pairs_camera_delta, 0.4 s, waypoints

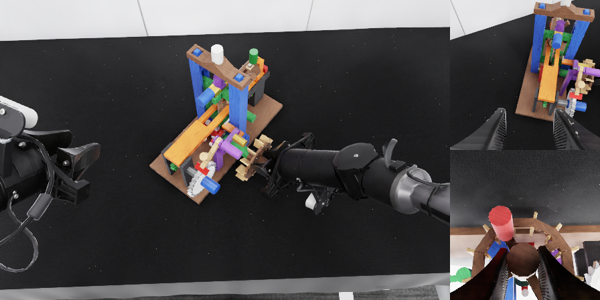R 74 25 715, -55 -3 84, -61 70 -38, 23. L -186 -4 470, 37 -32 87, 89 38 -24, 38. Camera 704, -2 -47 -88

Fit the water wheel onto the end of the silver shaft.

R: position x=+5 y=+2 z=-7 rotation rx=+0.0 ry=+0.4 rz=-0.1 grip=+23 | L: position x=+0 y=+0 z=+0 rotation rx=+0.0 ry=-0.1 rz=+0.0 grip=-1
